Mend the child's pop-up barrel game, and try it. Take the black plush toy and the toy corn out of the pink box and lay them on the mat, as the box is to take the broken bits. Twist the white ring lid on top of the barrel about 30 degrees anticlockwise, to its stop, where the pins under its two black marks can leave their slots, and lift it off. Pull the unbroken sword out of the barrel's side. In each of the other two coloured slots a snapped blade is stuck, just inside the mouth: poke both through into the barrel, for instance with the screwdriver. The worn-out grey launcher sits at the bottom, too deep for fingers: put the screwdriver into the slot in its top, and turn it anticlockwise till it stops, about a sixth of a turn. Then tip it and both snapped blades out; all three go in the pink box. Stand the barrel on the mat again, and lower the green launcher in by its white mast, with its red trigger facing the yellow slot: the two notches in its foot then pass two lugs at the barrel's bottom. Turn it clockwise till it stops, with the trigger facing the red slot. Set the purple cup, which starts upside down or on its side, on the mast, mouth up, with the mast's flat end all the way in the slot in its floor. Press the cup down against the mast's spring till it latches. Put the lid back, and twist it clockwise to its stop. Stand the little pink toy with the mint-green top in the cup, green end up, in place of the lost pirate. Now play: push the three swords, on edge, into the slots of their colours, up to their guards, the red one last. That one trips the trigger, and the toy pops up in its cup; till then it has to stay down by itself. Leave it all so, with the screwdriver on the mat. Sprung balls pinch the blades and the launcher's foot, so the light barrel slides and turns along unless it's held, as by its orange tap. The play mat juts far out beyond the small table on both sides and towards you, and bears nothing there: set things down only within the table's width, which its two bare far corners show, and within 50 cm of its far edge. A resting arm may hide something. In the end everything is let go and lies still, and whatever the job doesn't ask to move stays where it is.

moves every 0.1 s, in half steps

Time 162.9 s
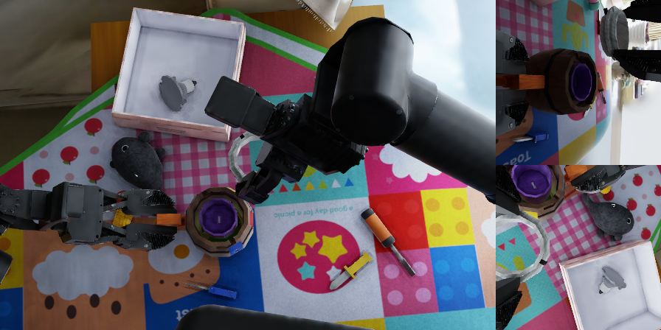C577 R496748311469594514542500591072e580683278 L466765291588548500500500400016e394695217

R460476428500510498490
R457492434498510500490e493488512
R464508452500506500490e501476518
R478512467502502496490
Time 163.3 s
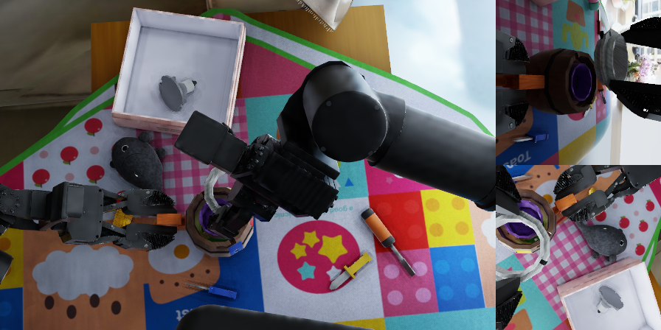C577 R488746299470594516548500588072e578683279 L466765291588548500500500400016e394695217

R480508471
R479506475500502500490
R491504487e500490508
R491506485e499486510
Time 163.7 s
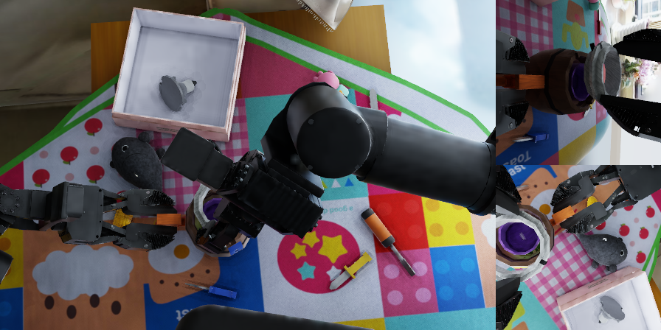C577 R485748295470594516549501587072e576683279 L466765291588548500500500400016e394695217

R492502492
R491504487
R489502487500500500490
R491504487
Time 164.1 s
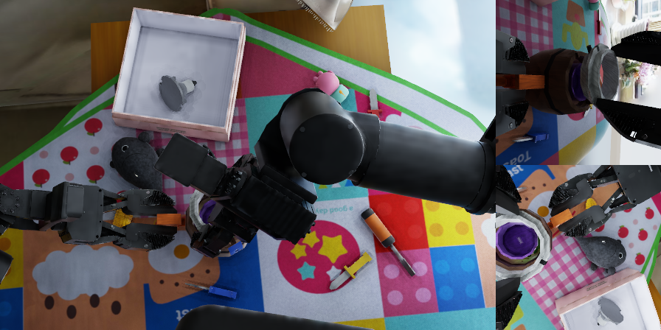C577 R483748294471594517549500587072e575683280 L466765291588548500500500400016e394695217

R491506485
R493504488500502500490
R496502492
R498502494
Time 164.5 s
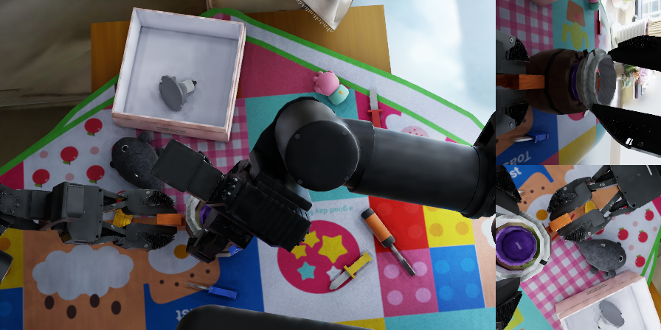C577 R482748293471594517550500586072e574684279 L466765291588548500500500400016e394695217

hold
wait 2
R500506496498502498490
R502512498498504498490
R504516500500506500490
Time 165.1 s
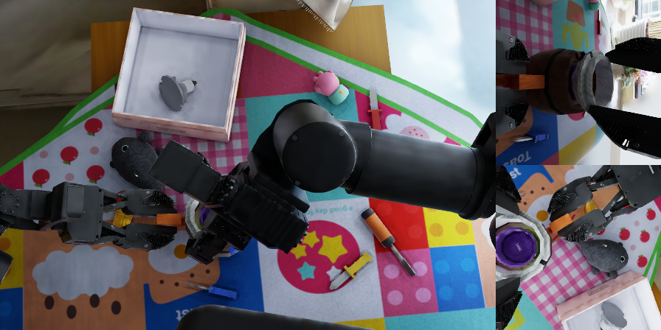C577 R482750292472594517552500585072e574684279 L466765291588548500500500400016e394695217

R504512500
R502508496500498500490
R500506498500494500490
R500508498500492500490
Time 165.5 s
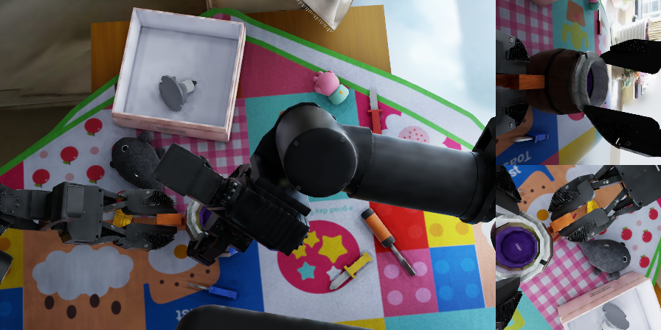C577 R482751292471594517551500586072e574685278 L466765291588548500500500400016e394695217

R502506500500490500490
R502506500500494498490
R500506498
R500510498498502500490
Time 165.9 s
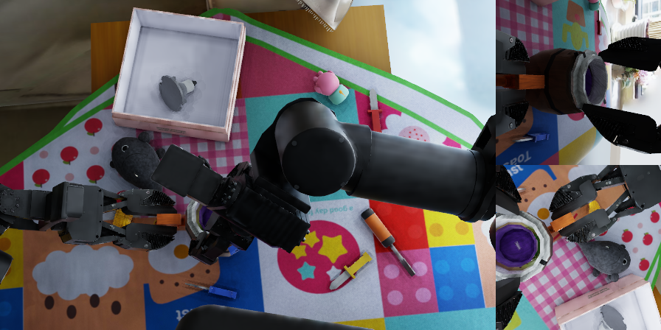C577 R482752292471594517548499588072e574685279 L466765291588548500501500400016e394695217

R502514498498506500490
R502512496
R502510496
R502508498
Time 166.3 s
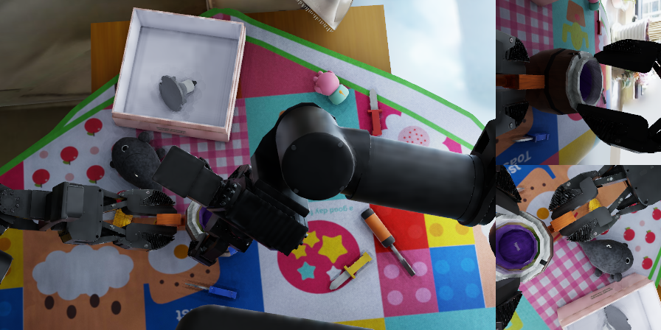C577 R482754292471594517550500586072e574686278 L466765291588548500501500400016e394695217

R500504498
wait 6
R502502500500512500490
R502502502500524500490
R504502500500532500490
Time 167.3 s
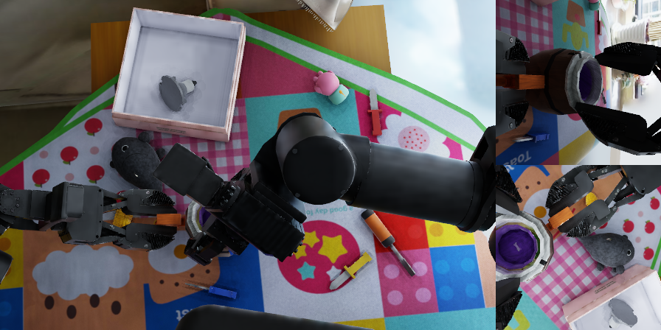C577 R482754292473594520560500580072e575688276 L466765291588548500500500400016e394695217

R502502502500536500490
R502502500500536500490
R502502502500536500490
R502502500498534500490e503508490
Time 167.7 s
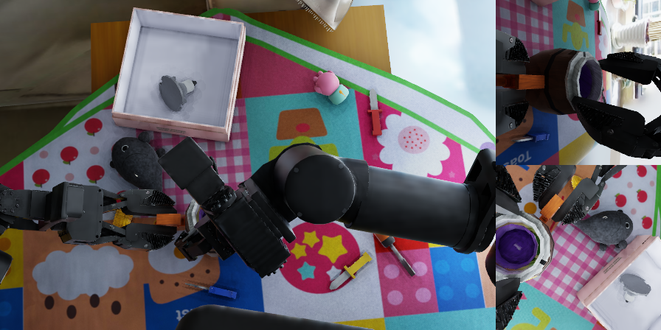C577 R483754293479594526577499564072e575693272 L466765291588548500501500400016e394695217

R502502500498534500490e502504494
R502502500500526500490
R502502498500518500490
R502502496500510500514
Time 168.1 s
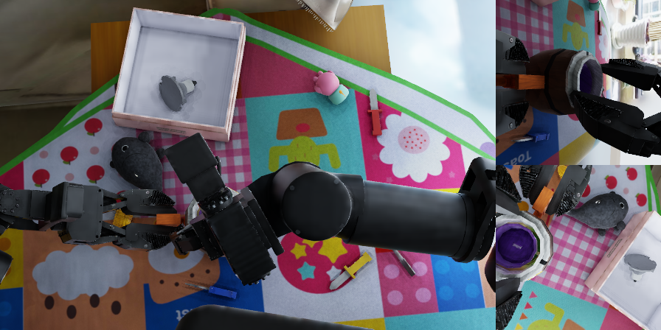C577 R483754293485594530588499548072e575694271 L466765291588548500501500400016e394695217

R500502498500504500512e507480518
R500502500500502500510e507476522
R504498504502498498506
hold
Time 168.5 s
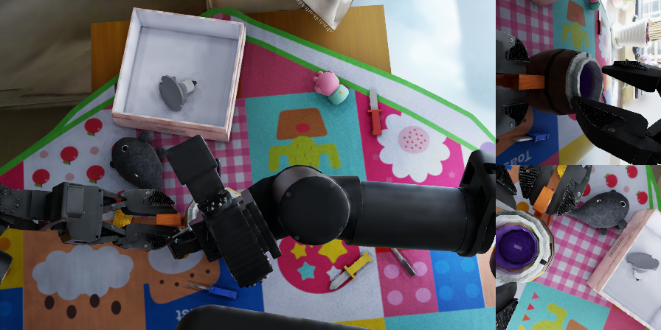C577 R483755293485594529588499547083e575692273 L466765290588548500500500400016e394695217

hold
hold
hold
R508474496
R516448493
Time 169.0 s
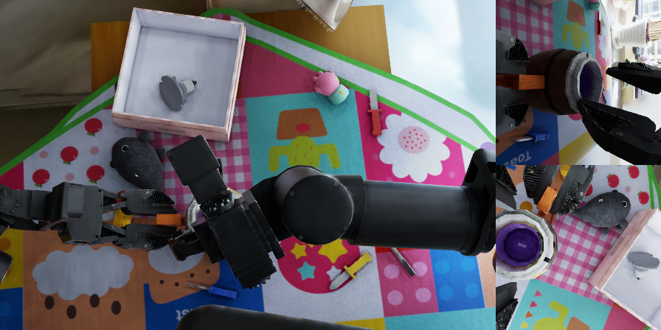C577 R485752291486595529588499547083e577690273 L466765290588548500500500400016e394695217

R529450518504494504500
R542466542506490506500e557440527
R549478551506492502500e559434527
R551484551506492500492
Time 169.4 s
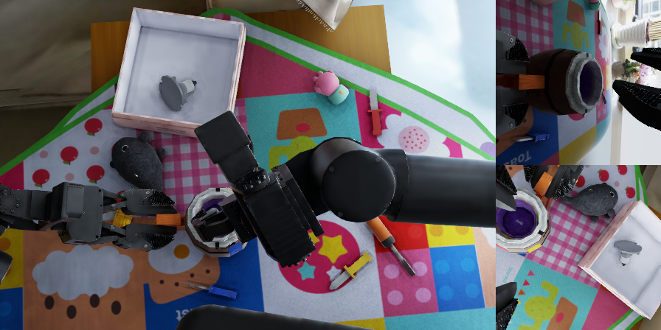C577 R493746299481593531586500552082e587681277 L466765290588548500500500400016e394695217

R552494547504490502492
R553496551504492502493
R553498555506492502491
R553504555506492502494
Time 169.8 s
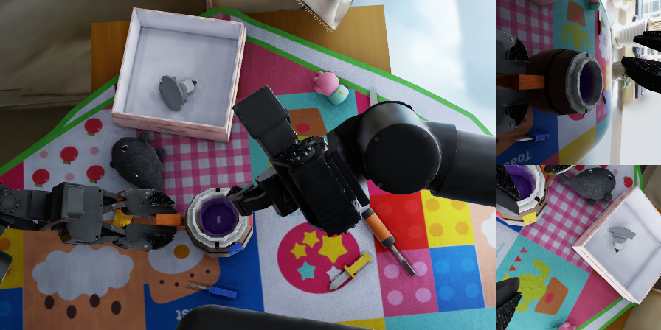C577 R503746308476592532581501558073e596674275 L466765290588548500500500400016e394695217

R553506553504492502500
R553512553504492502494
R555516555504492502495
R553518549504492502500
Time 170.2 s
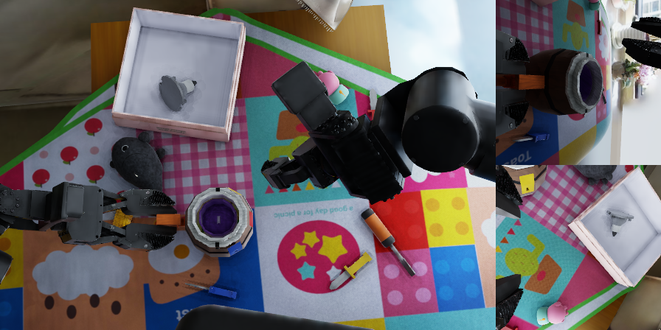C577 R513749318472590532577501564067e603670273 L466765290588548500500500400016e394695217

R551522551504494502494
R549528549504494502500
R552530547504494500500
R552536541502494500495
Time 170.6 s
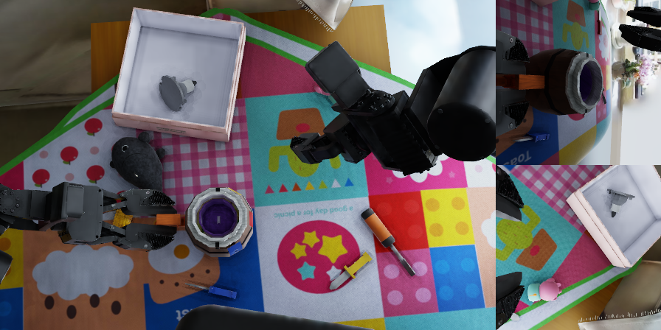C577 R523754328468589534573500568062e607668270 L466765290588548500500500400016e394695217

R550540539502492502500
R550540541502494502500
R544540534500496500495
R537536528500496500500
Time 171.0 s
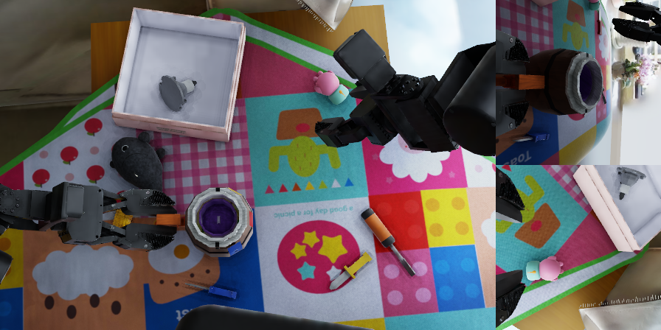C577 R531761336465588533570500572058e609668269 L466765290588548500500500400016e394695217

R531530524502496500500e500512492
R523526517e500512494
R517522513500498502500
R510512509
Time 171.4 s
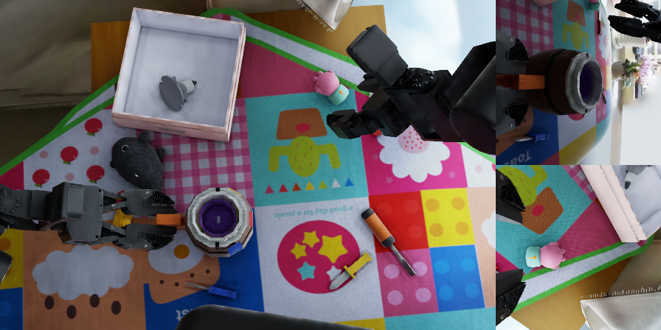C577 R535765340464587534568500573056e609669268 L466765290588548500500500400016e394695217

R512514505
R510514505
R512514507
R508514504500498500500
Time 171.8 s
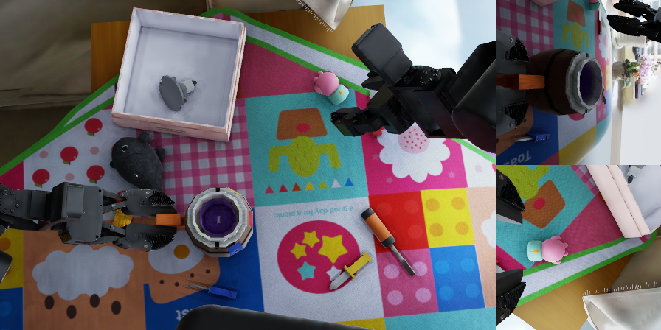C577 R537767342463587534568500574056e609669268 L466765290588548500500500400016e394695217

R510514505
R510514503
R506510500
R502506500
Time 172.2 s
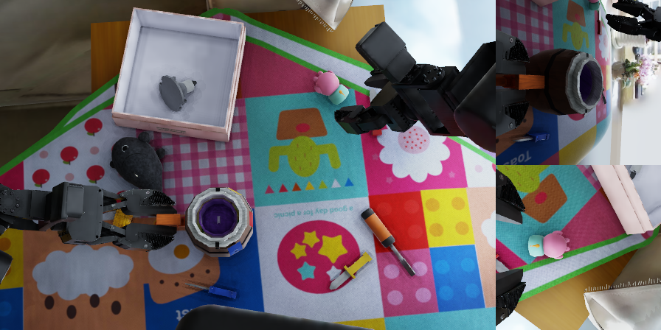C577 R539768343463587534567499574056e609669268 L466765290588548500500500400016e394695217

R500504498
R500504498
R500504498
R500504498
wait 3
R492518506500498500500
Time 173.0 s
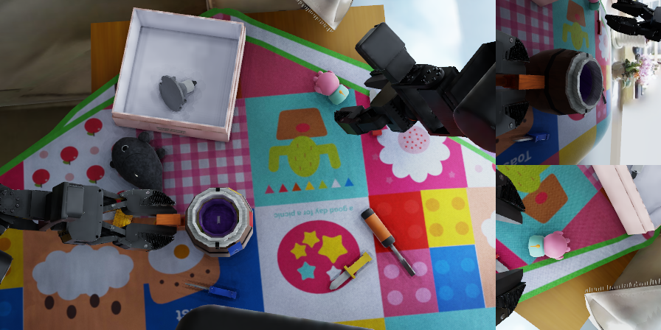C577 R539768343463587534567500574056e608670268 L466765290588548500500500400016e394695217

R487532511500496500500
R492526506
R498522506
R494520508
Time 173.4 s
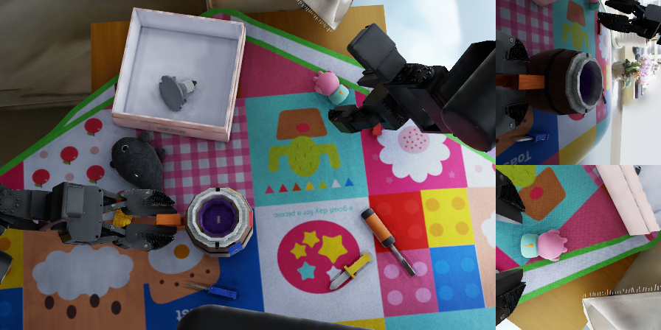C577 R537773345463587533566499575056e605672270 L466765290588548500500500400016e394695217

R492522506
R496518506
R498514504
R496514504
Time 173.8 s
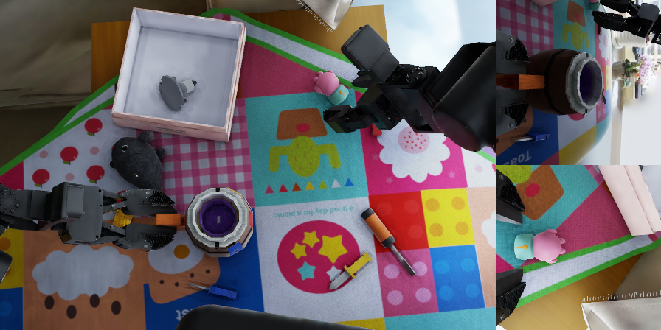C577 R535777346463587533566500575056e602674271 L466765290588548500500500400016e394695217

R496514504
R496512504
R500508502
R500504500
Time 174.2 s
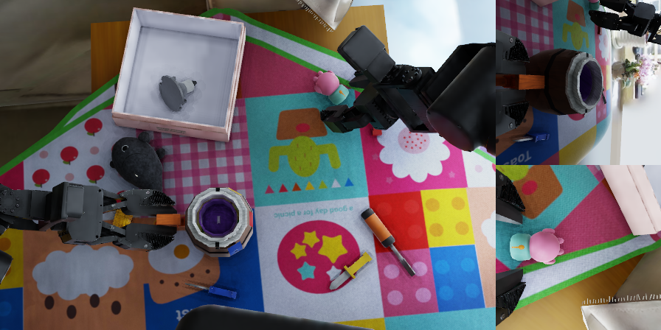C577 R534779347463587533566500575056e600675272 L466765290588548500500500400016e394695217

R500502500500500500460
R500502500500500500460
R500502500500500500460
R500502500500500500469
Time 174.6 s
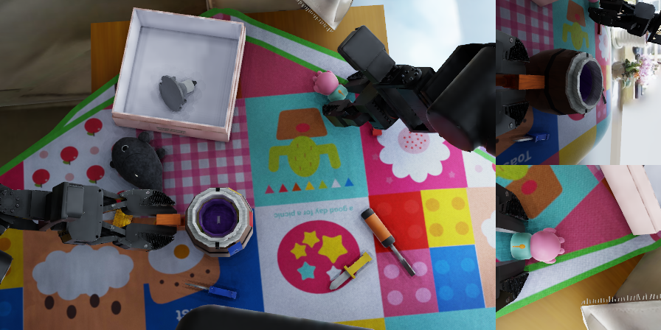C577 R534779347463587533566500575032e600675272 L466765290588548500500500400016e394695217

R500502500500500500469
R500500500500500500469
R500472496502496498490
R500442494506492496490
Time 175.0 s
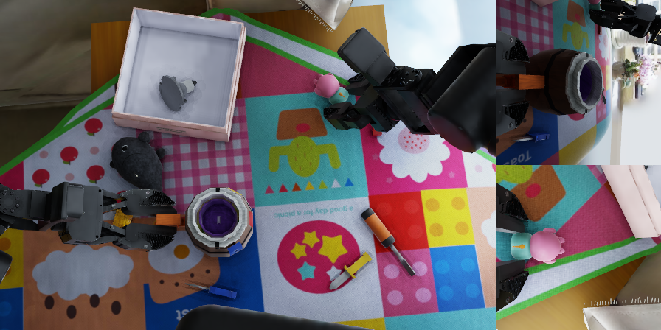C577 R535777345463587533565498576032e602674271 L466765290588548500500500400016e394695217

R496432498519484491490
R492440496527478487490
R489456483525474485490
R491464483525474483490
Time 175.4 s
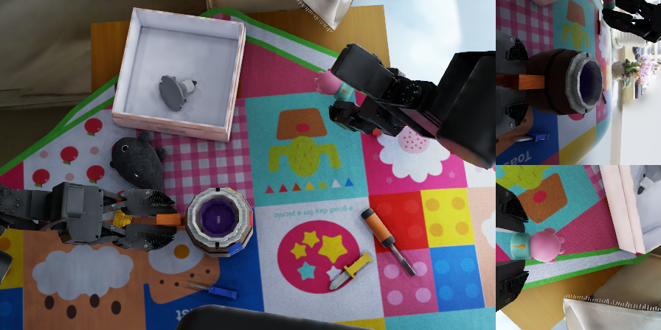C577 R535768344466585541553482583032e607669269 L466765290588548500500500400016e394695217

R489462485525474485490
R487464483525474485490
R487464483527474485490
R483464481525472487490
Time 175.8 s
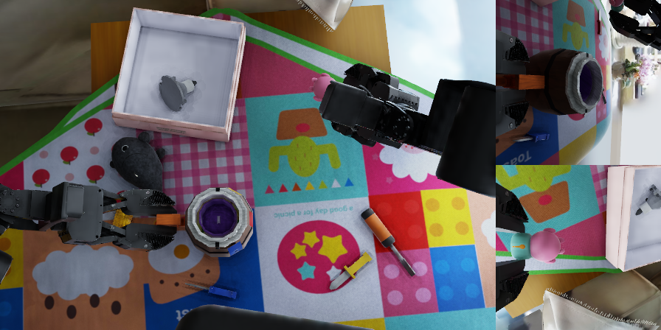C577 R533760341467579552531458585032e611666267 L466765290588548500500500400016e394695217

R483466481525472487490
R483466481525474485490e513494487
R481468479523474485490e513496487
R477468477523474487490
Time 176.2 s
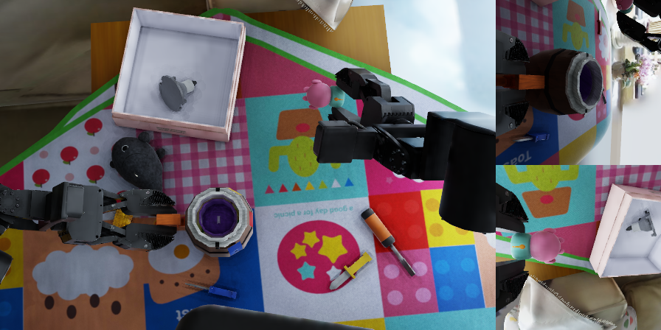C577 R530753338464573559509440579032e614664265 L466765290588548500500500400016e394695217

R477470477523474487490
R477470477525472487490
R477470477525472487490
R477474475523474487490
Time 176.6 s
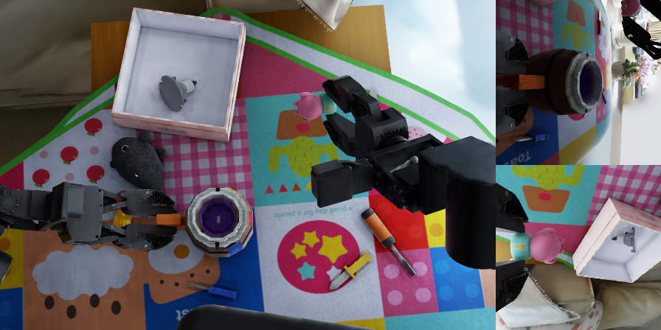C577 R525748334459565564488426567032e616662264 L466765290588548500500500400016e394695217

R475474475523474487490
R475474475523472487490
R475476473523472485490
R475478473525474487490
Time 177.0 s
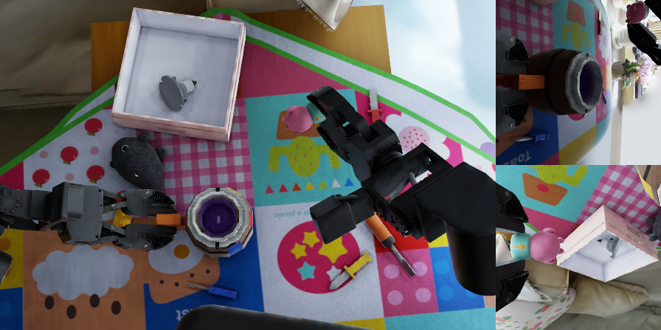C577 R520742330452557567469418548032e616660264 L466765290588548500500500400016e394695217

R474480471525474487490
R474480471523474485490
R472480470523474485490
R471482472525474487490e496502504
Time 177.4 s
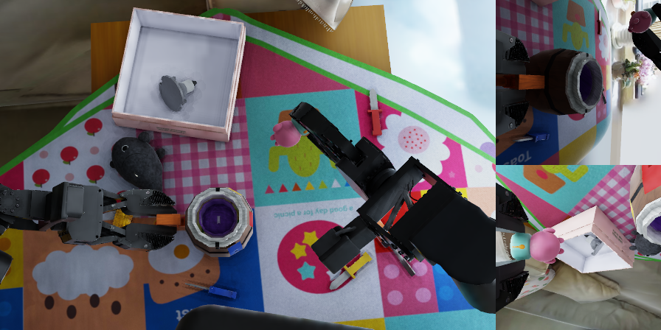C577 R514737324445550567453415524032e615659266 L466765290588548500500500400016e394695217

R472486470525476487490e496504504
R474488471525476485490
R474492469525476485490
R475488475527476485490
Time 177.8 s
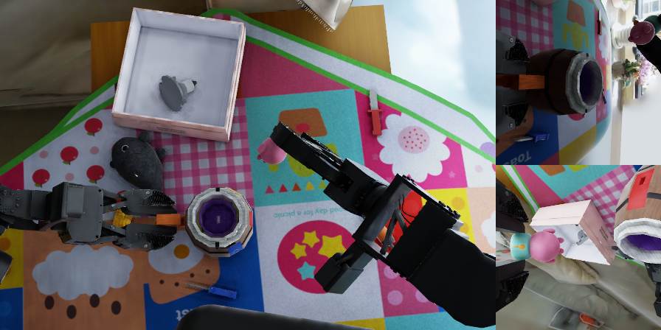C577 R507734317437543565443418498032e613660268 L466765290588548500500500400016e394695217

R475492473525478485490
R477492473527478485490
R475494473527478485490
R475496475527478483490
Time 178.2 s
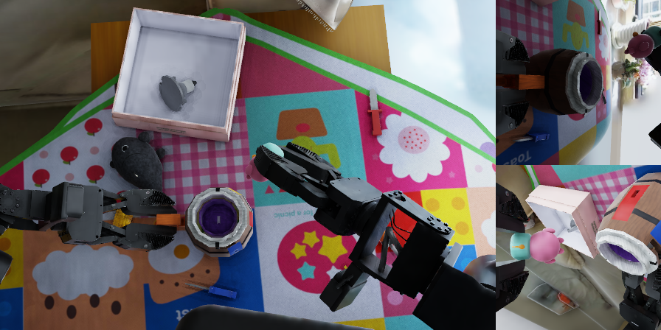C577 R502732312431538562437426476033e610660272 L466765290588548500500500400016e394695217

R473494475529478484490
R475496477531480486490e483508511
R475500477529480486490e483512509
R475502475529482486490
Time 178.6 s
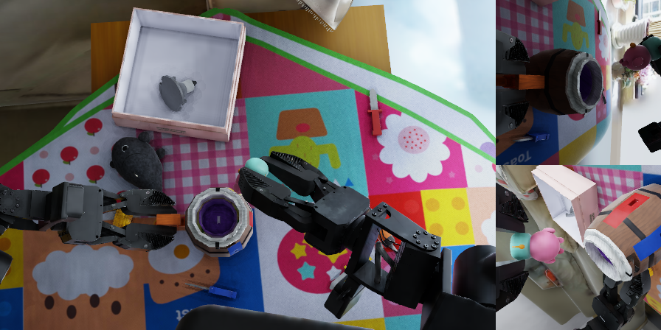C577 R497731306426533558436441451033e605661275 L466765290588548500500500400016e394695217

R473498475531482486490
R475504475531482486490
R473506477531482486490
R473506477531484486490
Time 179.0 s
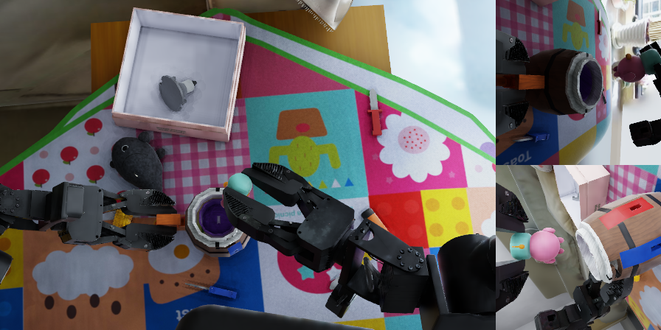C577 R491731300421527555439461431033e600663278 L466765290588548500500500400016e394695217

R473506479531484488490
R475504483529486490490
R484502491520492493490
R486500493516494495490e496508500
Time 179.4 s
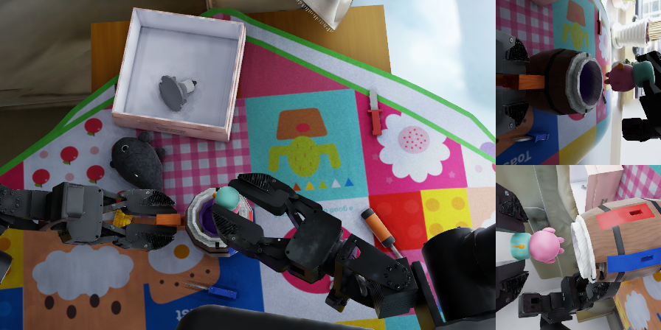C577 R486732295417523551445482419033e596665280 L466765290588548500500500400016e394695217

R484500493516494493490
R484500495516494495490
R486498495514494497490
R492500498510496497490
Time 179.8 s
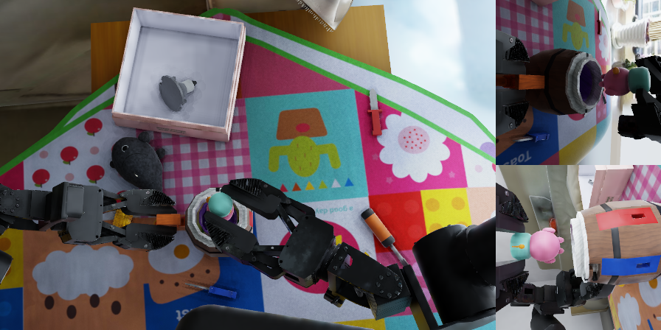C577 R484733293416521550448492415033e595666281 L466765290588548500500500400016e394695217

R490498495510496497490
R488498495514496497490
R488496497512496497490
R494498502
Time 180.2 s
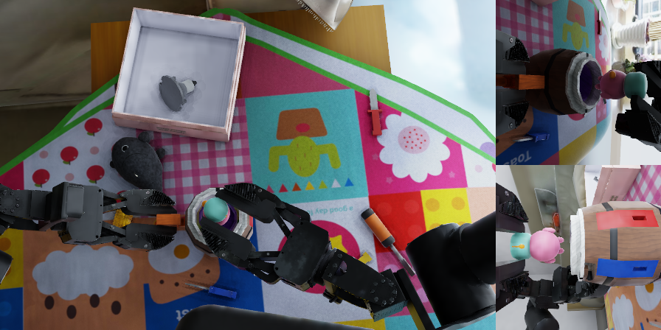C577 R482733291415520549450500413033e593667282 L466765290588548500500500400016e394695217

R496496504
R498494504
R498494504
R498494504
R498494504
R498496504
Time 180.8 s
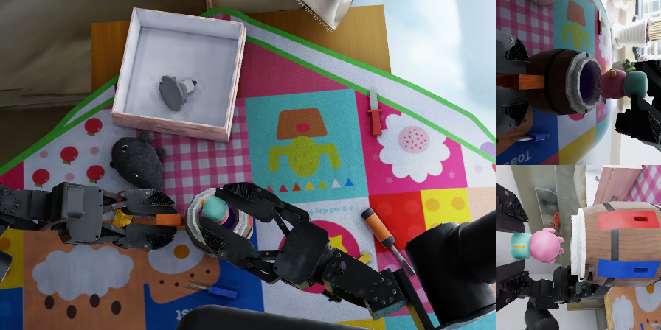C577 R482733292415520549450501413033e593666282 L466765290588548500500500400016e394695217

R498496502
hold
hold
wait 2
R502518500
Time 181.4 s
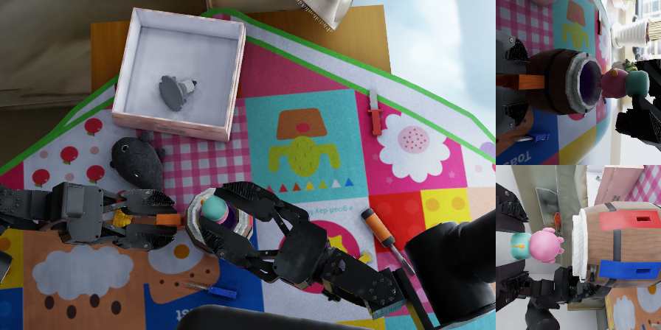C577 R481733292415519549450501413033e593667282 L466765290588548500500500400016e394695217

R502536500498500498490
R502530498
R500524498
R500526500
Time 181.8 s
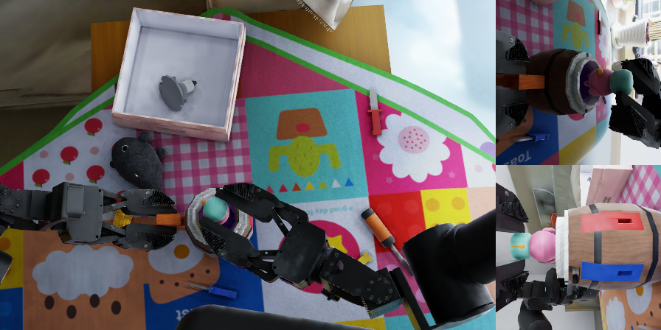C577 R482738292415521549450501413033e591670281 L466765290588548500500500400016e394695217

R500530498
R500518498
R500514496
R500514498
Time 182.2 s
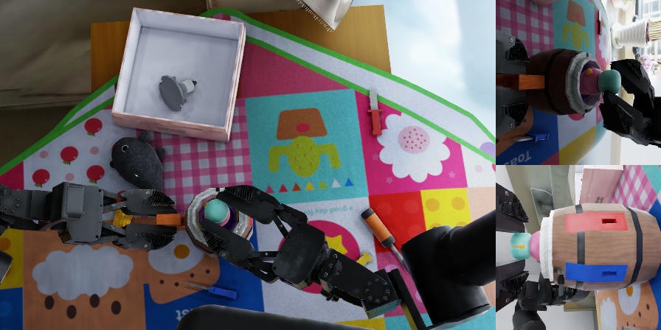C577 R482742292415521549450501413033e590672280 L466765290588548500500500400016e394695217

R498518498
R498518498
R500518498
R500514498
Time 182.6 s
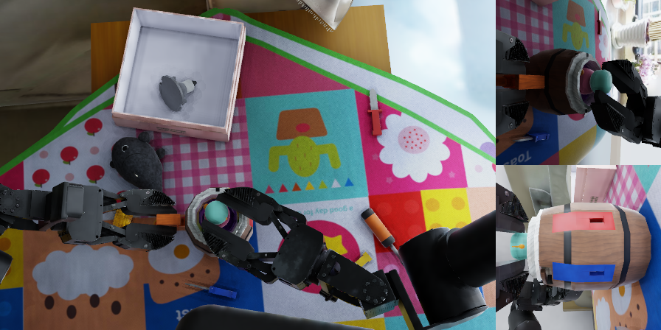C577 R482745292415521549450501413033e589674280 L466765290588548500500500400016e394695217

R500508498500500500515
R500502496500500500515
R500502498500500500512
R500502498500500500506
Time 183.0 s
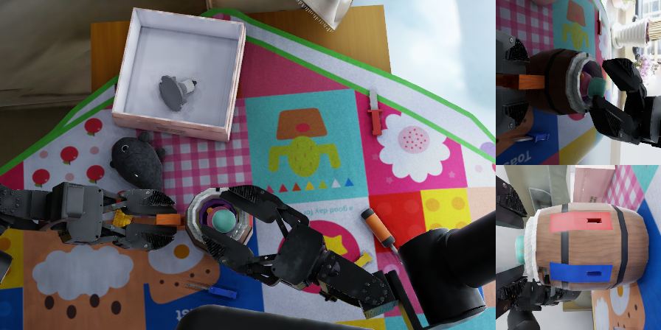C577 R482745292415521549450501413044e589675279 L466765290588548500500500400016e394695217

hold
hold
hold
hold
R512478493
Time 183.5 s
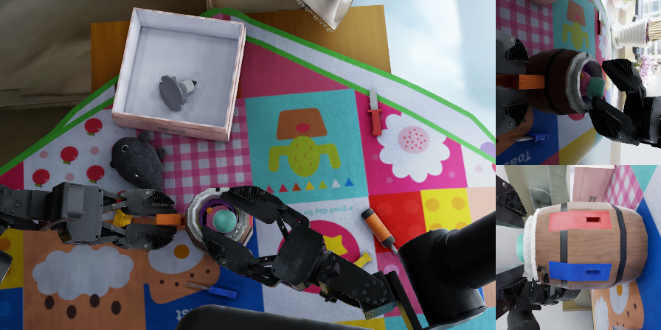C577 R482745292415521549450501413045e590674279 L466765290588548500500500400016e394695217

R527456483
R534454468496496494500
R535464452493492486500
R529484437489486479496
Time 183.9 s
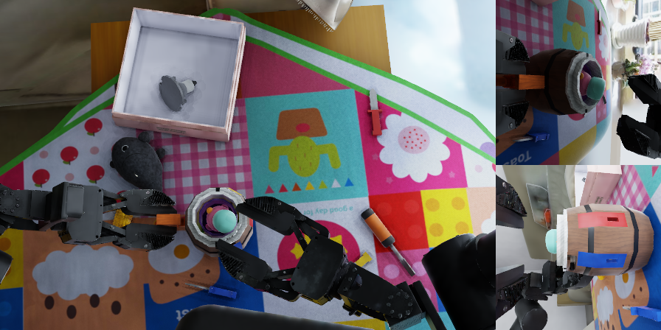C577 R488738284415528545454502411045e597665280 L466765290588548500500500400016e394695217

R524502429487482473500e528440503
R515504453493488482500e520462499
R512514461493488484495
R515536451491484477500
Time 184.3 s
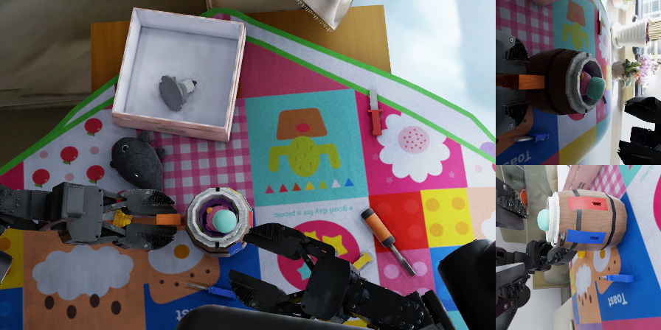C577 R491741274417543534463502407041e599657281 L466765290588548500500500400016e394695217

R512530457493488482500
R506540468493490486500
R501558472493490484500
R503570472493490484500e482526503
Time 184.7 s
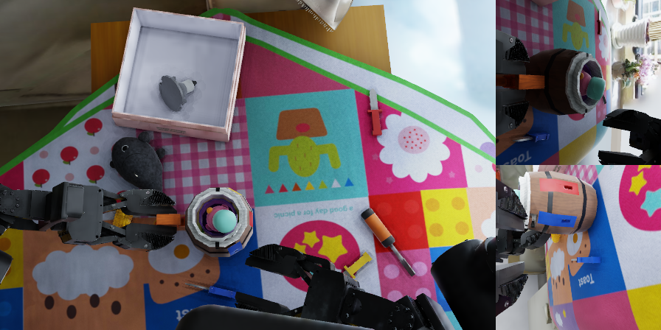C577 R493749268420554527469502405039e595656284 L466765290588548500500500400016e394695217

R501540480497494490500e496520496
R498538492498496494500
R494544494496496494500
R496548492496496492500
